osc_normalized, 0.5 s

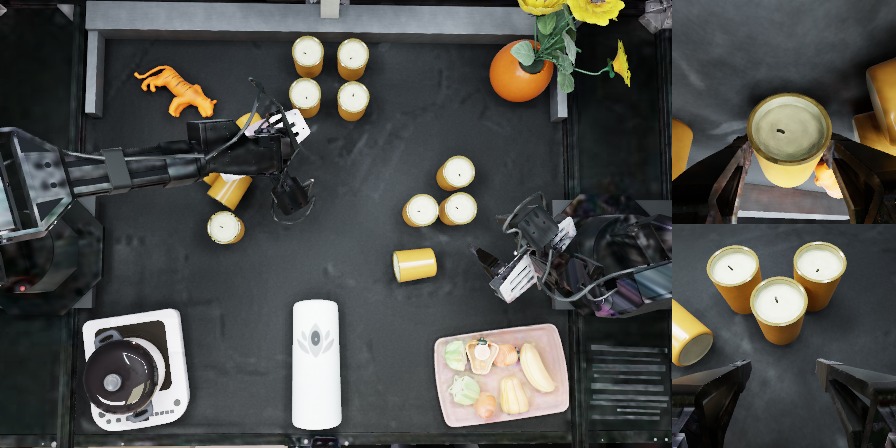R 34 -262 55, 45 47 -76, 70 -71 -2, 54. L 195 120 28, 32 19 -93, -52 85 -1, 48. Camera -9 6 856, 7 -3 -100, 0 -100 3

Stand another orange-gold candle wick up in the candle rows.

[0.202, 0.163, -0.106, -0.002, -0.002, 0.007, -1.00, -0.011, -0.010, 0.178, -0.351, -0.031, 0.169, 0.83]
